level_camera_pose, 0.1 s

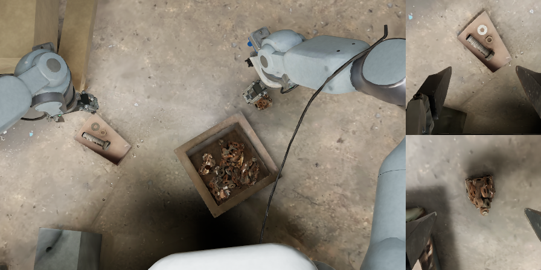R 162 1360 405, 0 100 -1, 88 0 48, 92. L -289 1239 317, 0 100 1, 97 0 26, 69. Camera 1450, 0 98 21, 100 0 0
R541840351500600499588500548092 L428810329500600501597500526069

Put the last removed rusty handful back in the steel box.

R541841352500600500588500548093 L428810329500600501597500526070
